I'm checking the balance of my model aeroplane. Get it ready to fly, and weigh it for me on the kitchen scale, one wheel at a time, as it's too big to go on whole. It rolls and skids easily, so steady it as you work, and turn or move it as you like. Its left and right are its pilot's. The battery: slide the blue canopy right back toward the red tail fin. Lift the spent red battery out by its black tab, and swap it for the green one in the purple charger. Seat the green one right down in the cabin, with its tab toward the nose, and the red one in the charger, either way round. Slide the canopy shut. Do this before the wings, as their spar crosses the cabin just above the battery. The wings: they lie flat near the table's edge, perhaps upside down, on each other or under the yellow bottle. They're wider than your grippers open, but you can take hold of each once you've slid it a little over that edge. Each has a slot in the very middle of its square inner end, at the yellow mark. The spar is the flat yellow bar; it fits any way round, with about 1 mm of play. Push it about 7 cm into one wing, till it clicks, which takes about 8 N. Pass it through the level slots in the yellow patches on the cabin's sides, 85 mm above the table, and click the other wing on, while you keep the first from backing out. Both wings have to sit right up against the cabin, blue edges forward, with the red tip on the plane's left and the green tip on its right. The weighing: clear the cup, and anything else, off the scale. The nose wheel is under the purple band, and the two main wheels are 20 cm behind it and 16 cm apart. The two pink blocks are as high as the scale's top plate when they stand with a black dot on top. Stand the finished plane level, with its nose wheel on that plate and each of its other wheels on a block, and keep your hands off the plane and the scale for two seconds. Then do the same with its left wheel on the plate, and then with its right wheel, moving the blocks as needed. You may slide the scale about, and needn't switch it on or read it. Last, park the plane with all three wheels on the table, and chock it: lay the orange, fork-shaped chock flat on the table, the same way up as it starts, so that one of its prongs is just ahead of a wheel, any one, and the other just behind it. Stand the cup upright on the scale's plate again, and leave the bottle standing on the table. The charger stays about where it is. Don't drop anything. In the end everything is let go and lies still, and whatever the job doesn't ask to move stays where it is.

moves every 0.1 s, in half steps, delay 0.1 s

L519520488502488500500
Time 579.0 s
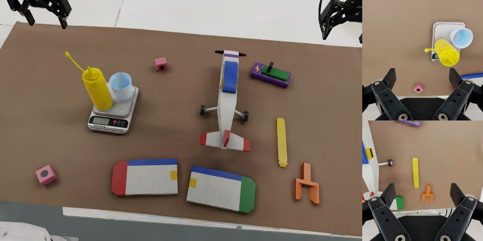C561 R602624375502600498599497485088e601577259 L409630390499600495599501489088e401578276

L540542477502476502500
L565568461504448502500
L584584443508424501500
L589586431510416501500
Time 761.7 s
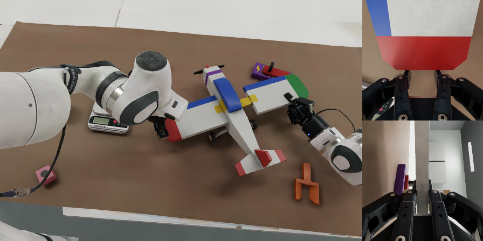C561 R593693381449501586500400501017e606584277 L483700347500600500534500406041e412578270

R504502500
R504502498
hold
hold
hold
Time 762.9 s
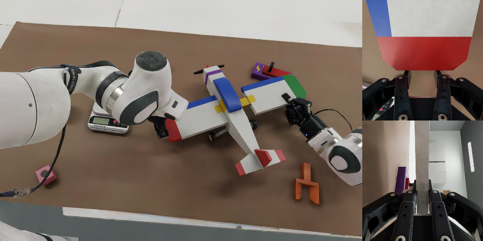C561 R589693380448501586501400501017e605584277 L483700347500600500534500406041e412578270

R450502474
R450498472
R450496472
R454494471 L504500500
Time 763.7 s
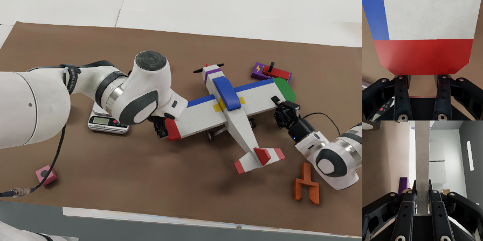C561 R582694378449500586502400501017e603584277 L482700347500600500534500406041e412578270

R465494485500486494490 L510500501
R463494489500484494490 L510500501
R461494491500480494490 L510500501
R461494493500478494490 L512498501
R461496493500478494490 L512498501
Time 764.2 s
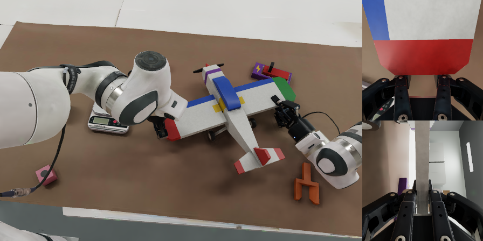C561 R581694379448499585501400500017e603584277 L482701347500600500534500406041e412578270

R461500491498480496490 L512498501
R461502489498482498490 L512498501
R463502487496484498490 L512498501
R465502487496484498490 L512498501
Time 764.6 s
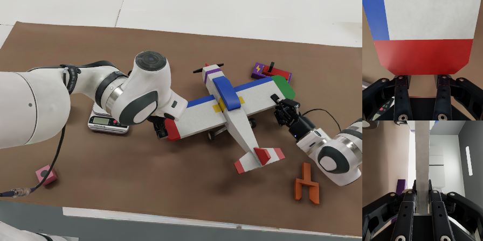C561 R581693380446499584500400499017e603584277 L482701347500600500534500406041e412578270

R465502485496484498490 L512498501
R463502485496484498490 L512498501
R467502487498488498490 L510498503
R473502490498492498490 L508500501
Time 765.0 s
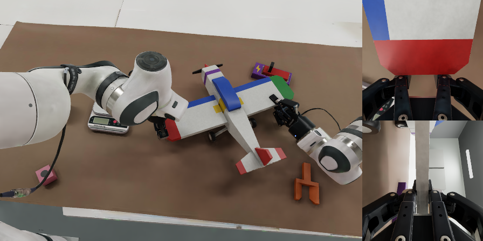C561 R579693379443500582500400500017e603584277 L483700347500600500534500406041e412578270

R479502492498494498490 L504502504
R479502492498494498490 L504502504
R479502492498494498490 L504502504
R479502492498494498490 L504502504
R479502490498494498490 L504502504
R479502490498494498490 L504502504
R479502490 L504502504
R479502490 L504502504
R479502490 L504502504
R479502490 L504502504
R479502490 L504502504
R490502495500498500490 L500502500
R500500500500500500490 L496500498
R500500500500500500534 L496500498
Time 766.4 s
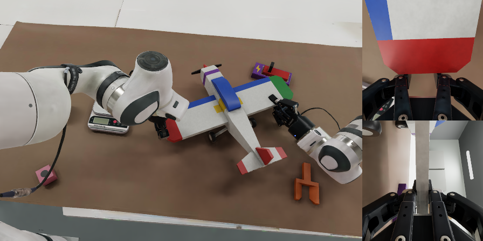C561 R579693379442500582500400501017e603584277 L483700347500600500534500406041e412578270

R500500500500500500534 L496500498
R500500500500500500534 L496500498
R506500502500502500523 L494502498
R514500503500504500511 L490504497
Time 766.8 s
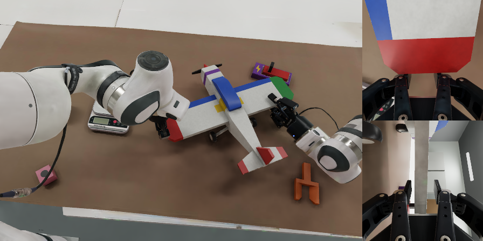C561 R577693378441501580500400501051e603584277 L484700347500600501534501406041e412578270

R518500505 L490504497
R518500505 L490504497
R516500505 L490504497
R510500503 L490504497
